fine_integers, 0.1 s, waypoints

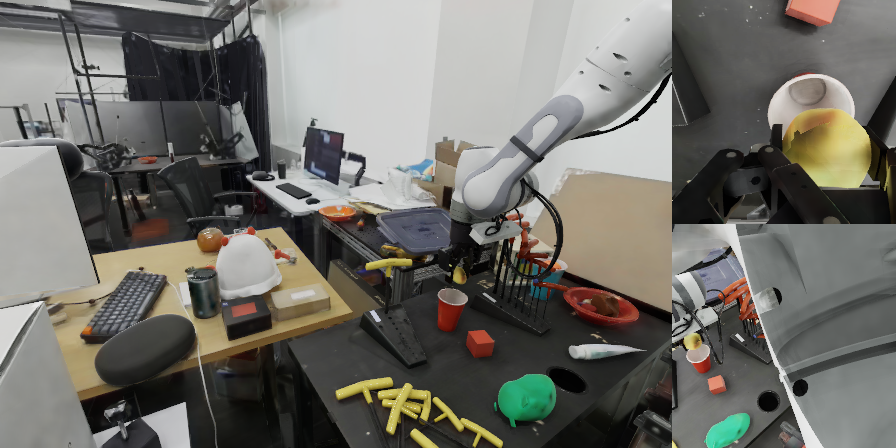R 625 -152 163, 1 1 -100, 25 97 1, 57. Camera 251 600 611, 71 -61 -36, -65 -76 1
62461,-15150,16276,4002,31069,140,5677

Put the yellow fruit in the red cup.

63649,-15457,15615,4062,31125,106,1637
